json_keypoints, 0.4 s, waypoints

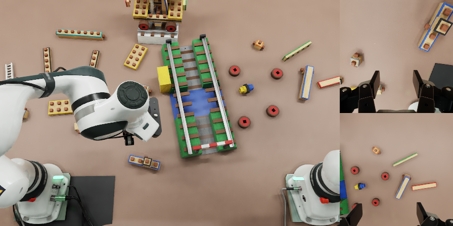R 548 -526 456, -3 0 -100, 13 -99 0, 88. L 162 180 183, 5 20 -98, -99 -13 -8, 55. Camera -93 19 1035, 35 1 -94, 0 -100 -1
{"right": {"points": [552.1, -525.8, 575.8, 540.9, -472.1, 456.1, 555.1, -579.4, 455.6]}, "left": {"points": [155.7, 155.4, 299.8, 124.8, 175.2, 179.6, 199.0, 184.7, 185.5]}}

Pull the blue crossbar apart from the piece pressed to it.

{"left": {"points": [73.2, 78.1, 221.2, 43.4, 115.7, 105.0, 117.0, 100.2, 105.4]}}
